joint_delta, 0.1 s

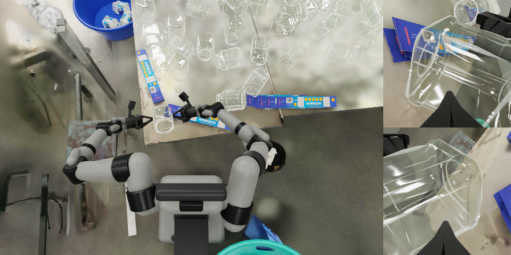R joints -32 23 -56 -79 60 31 -34, 424 95 112, -2 90 -44, 66 -32 -68, 0. L joints -21 68 -47 -90 79 19 -51, 400 214 118, 31 -88 -37, -41 -47 78, 0. Camera -33 -3 1320, 31 0 -95, 0 -100 0

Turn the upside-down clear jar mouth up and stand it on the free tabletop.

R518464513514576564545500 L490503491507562584522500
